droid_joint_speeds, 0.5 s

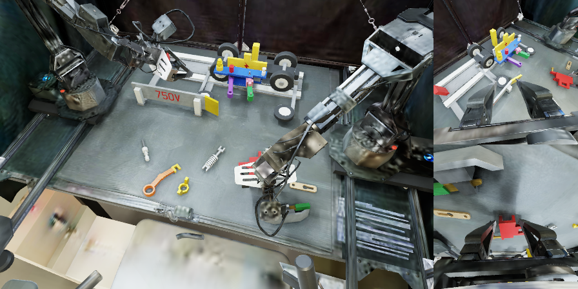R joints 41 13 26 -18 57 -53, -176 -178 28, 26 9 -96, -28 96 1, 54. L joints -16 -12 41 67 51 -104, 49 94 191, 57 -60 -56, -71 -70 3, 44. Camera -563 -161 708, 57 15 -81, 25 -97 -1

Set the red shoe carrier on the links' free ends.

[0.00, 0.00, 0.00, 0.00, 0.00, 0.00, 0.58, 0.00, 0.00, 0.00, 0.01, 0.00, -0.01, 0.25]
